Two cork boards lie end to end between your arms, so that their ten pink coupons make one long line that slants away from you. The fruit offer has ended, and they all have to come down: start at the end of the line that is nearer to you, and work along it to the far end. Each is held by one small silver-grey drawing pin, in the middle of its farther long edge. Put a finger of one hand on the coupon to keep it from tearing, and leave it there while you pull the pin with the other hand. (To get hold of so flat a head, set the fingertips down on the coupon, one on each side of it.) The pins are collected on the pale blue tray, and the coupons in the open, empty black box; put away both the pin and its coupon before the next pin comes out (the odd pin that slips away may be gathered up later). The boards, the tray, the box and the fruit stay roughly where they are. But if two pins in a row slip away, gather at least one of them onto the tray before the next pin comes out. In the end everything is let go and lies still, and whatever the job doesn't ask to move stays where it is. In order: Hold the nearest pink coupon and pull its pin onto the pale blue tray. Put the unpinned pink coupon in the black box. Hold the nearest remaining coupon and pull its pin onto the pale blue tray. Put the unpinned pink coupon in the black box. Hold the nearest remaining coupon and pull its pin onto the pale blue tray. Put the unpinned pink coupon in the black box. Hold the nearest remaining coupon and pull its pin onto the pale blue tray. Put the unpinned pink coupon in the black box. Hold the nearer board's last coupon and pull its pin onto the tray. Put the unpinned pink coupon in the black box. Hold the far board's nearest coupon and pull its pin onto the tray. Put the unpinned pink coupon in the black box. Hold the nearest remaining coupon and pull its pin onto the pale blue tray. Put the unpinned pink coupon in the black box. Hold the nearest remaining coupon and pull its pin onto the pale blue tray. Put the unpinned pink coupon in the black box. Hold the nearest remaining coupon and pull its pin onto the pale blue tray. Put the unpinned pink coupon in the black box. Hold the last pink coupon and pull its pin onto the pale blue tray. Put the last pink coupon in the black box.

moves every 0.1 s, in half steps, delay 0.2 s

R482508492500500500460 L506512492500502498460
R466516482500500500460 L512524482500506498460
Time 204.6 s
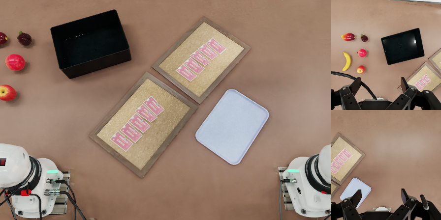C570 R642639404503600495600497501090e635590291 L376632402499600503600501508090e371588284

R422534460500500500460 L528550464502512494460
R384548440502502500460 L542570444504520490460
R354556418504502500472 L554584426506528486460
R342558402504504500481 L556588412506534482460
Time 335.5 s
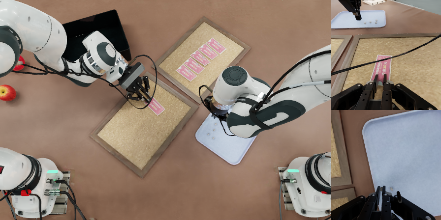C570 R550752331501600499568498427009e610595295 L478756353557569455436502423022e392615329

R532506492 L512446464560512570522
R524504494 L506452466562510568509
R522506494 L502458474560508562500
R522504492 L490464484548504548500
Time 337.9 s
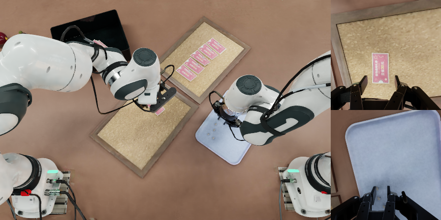C570 R557756328499600501569501427029e611595295 L481749349500600499427499431065e410603300

hold
hold
hold
hold
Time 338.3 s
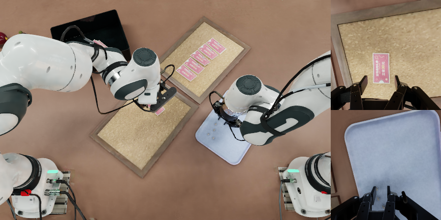C570 R557756328499600501569501427029e611595295 L482749349500600499427500431065e410603300

hold
hold
R496502502
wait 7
L504514502
L504530500
L504542500
L504550500500498500500
L506542500
L506534502
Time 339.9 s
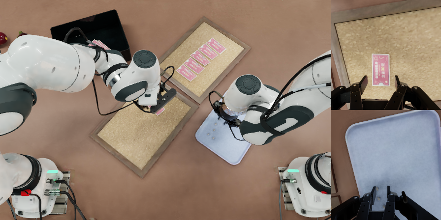C570 R557756328500600501569501427029e611595295 L482753349500600499427500431065e412605302

L504520502
L504510502
L504504500
L502502500
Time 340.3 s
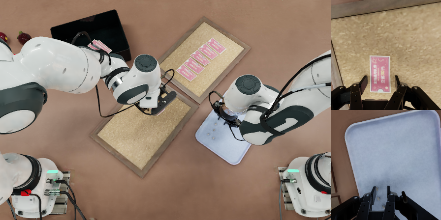C570 R557756328500600500569500427029e610595295 L482759349500600499428500431065e415608304

L502502500
hold
L502504500
hold
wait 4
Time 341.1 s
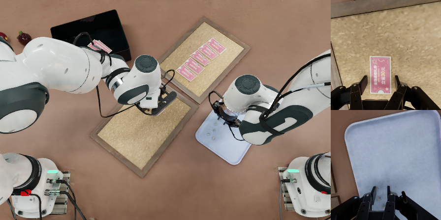C570 R557757328500600500569500427029e610595296 L482760349500600499428500431065e415608304

L500500500500498502460
L500498498500498502460
L498498498500498502460
L494504494500500502460
L494504494500500502460
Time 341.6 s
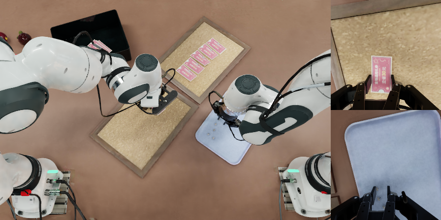C570 R557757328500600500569500427029e610595296 L483759350501600500428500431047e415608304

L494504494500500502460
L494504494
L494504494
L494504494
L494504494
L494504494
L494504494
L494504494
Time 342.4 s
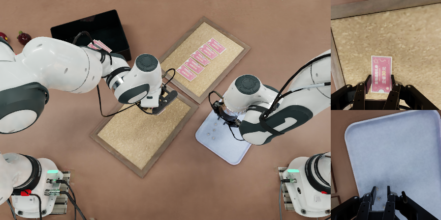C570 R557757328500600500569500427029e610595296 L483759350501600500428500431047e415608304

L494504494
L494504494
L496496496
L496488496
R500482502 L496476496
R498464508 L496464496
R482448534 L492442502
R470432560 L490420508
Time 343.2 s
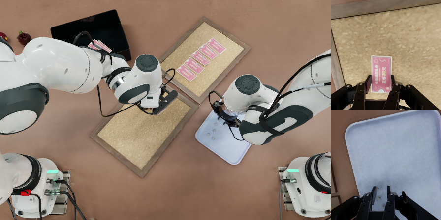C570 R557756329499600500569501427029e610595295 L483759349500600500428500430047e415608303

R458438586 L464390544
R452450598498498498500 L436368576
R448468602 L402370606
R446484602494496498500 L380380622
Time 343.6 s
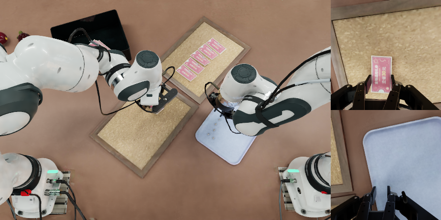C570 R552750338499600502569502428029e612594295 L481753351498600499429498430047e412605302

R442500604494496498500 L370394626
R440510606492496498500 L372406622500504496490
R440514610492496498500 L378420618500504494490
R438514612494496498500 L382430618500504494490
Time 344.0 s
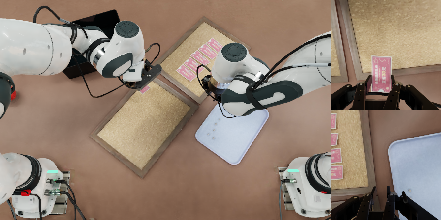C570 R544744355499600503570503428029e610597300 L462737372497600500429498430047e400599302

R438510614494496498500 L384444622500504494490
R438508612494496498500 L386452630500504494490
R438508612496494498500 L388460636500504494490
R438508612496494498500 L390468642498504494490
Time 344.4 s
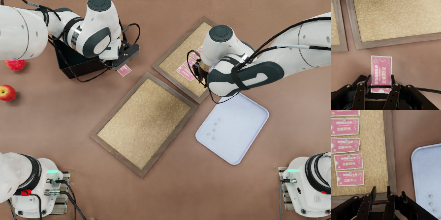C570 R535745371499600502570502429029e604603309 L442732389498600500429498430047e393597305

R446516600496494498500 L392484646498504496490
R454524588496496498500 L392498650
R466528564496496498500 L408542636
R476528544 L420580624500504494490
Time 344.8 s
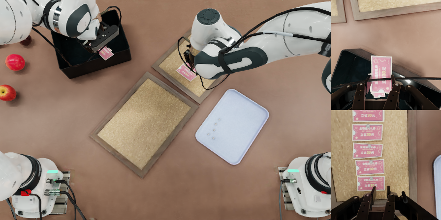C570 R528745383499600502571502430029e600610316 L425730405498600499429498430047e390599310

R486518526 L450606594500504494490e498576598
R494508514 L474616574502504494490e500576590
R498500508 L496588554504504494490
R500496506 L504556544504504494490
